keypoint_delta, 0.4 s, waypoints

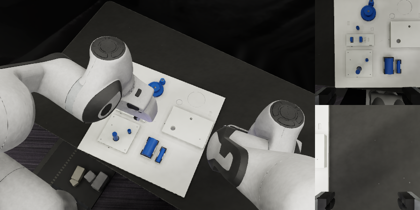R 262 878 280, 0 100 0, 91 0 -42, 76. L -97 813 391, 0 100 -1, 91 -1 -41, 78. Camera 1035, 0 89 45, 100 0 0

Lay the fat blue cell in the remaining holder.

R500500500496500502504500498 L493494500496501505504501502
